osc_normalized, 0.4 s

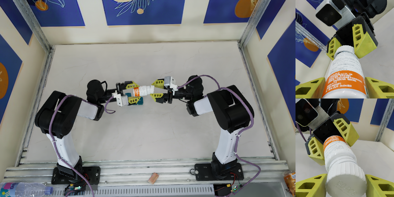R 327 -32 162, 14 99 0, 98 -14 16, 40. L 318 33 166, 15 -99 0, -71 -10 -70, 42. Camera -178 -11 956, 50 0 -86, -2 -100 -2

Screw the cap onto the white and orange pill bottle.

[-0.010, 0.016, -0.002, 0.006, 0.009, 0.253, 1.00, 0.001, 0.003, 0.001, 0.000, 0.000, 0.000, 1.00]
